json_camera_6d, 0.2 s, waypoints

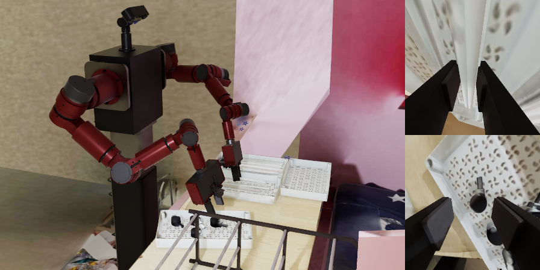R 44 247 1571, 31 87 38, -52 49 -70, 46. L 146 179 1916, 19 98 6, 29 -11 95, 19. Camera 851, 0 -94 -34
{"right": {"position": [0.044, 0.247, 1.571], "rotation": [0.793, -0.018, -0.608, -0.522, 0.493, -0.696], "gripper": 0.046}, "left": {"position": [0.146, 0.179, 1.916], "rotation": [-0.938, 0.160, 0.307, 0.292, -0.113, 0.950], "gripper": 0.019}}

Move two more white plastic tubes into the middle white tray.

{"right": {"position": [0.044, 0.247, 1.571], "rotation": [0.794, -0.019, -0.608, -0.521, 0.493, -0.697], "gripper": 0.046}, "left": {"position": [0.146, 0.179, 1.916], "rotation": [-0.938, 0.160, 0.307, 0.292, -0.113, 0.950], "gripper": 0.013}}
